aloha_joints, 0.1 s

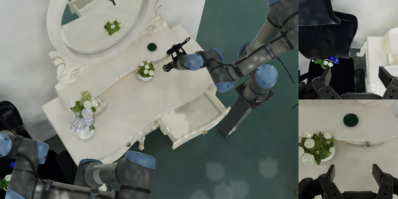R joints -14 -85 -129 -48 58 73, 364 -213 315, 54 -1 -84, 0 -100 1, 73. L joints -44 -54 -111 -85 71 41, 371 630 566, 46 1 -89, 2 -100 0, 88. Camera -274 375 1902, 31 -22 -93, -57 -82 0
[-0.769, -0.936, -1.934, -1.479, 1.244, 0.708, 1.00, -0.241, -1.489, -2.244, -0.829, 1.020, 1.273, 0.83]

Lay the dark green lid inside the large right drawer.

[-0.769, -0.936, -1.934, -1.479, 1.244, 0.708, 1.00, -0.412, -1.619, -2.146, -0.699, 1.058, 1.072, 0.83]
